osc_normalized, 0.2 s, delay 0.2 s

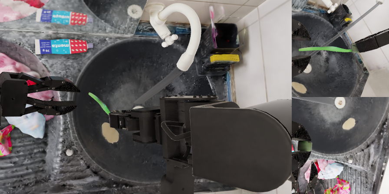R 312 -63 181, 13 38 -92, -12 92 36, 20. L 368 43 106, 0 -90 -43, -87 21 -44, 31. Camera 286 -5 726, 12 -21 -97, -4 -98 20

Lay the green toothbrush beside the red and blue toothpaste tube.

[0.000, 0.000, 0.000, 0.000, 0.000, 0.000, 1.00, -0.021, -0.167, -0.073, -0.015, 0.014, 0.000, 0.43]
